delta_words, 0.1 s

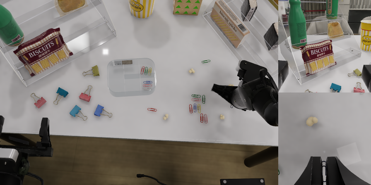R 280 802 287, 10 96 27, 92 1 -39, 3. L -277 672 183, 5 3 100, 100 6 -5, 90. Camera 850, 0 93 36, 100 0 0

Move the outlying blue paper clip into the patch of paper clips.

R left 39 down 3 near 18 tipnear 2 ccw 7 close 3 L right 0
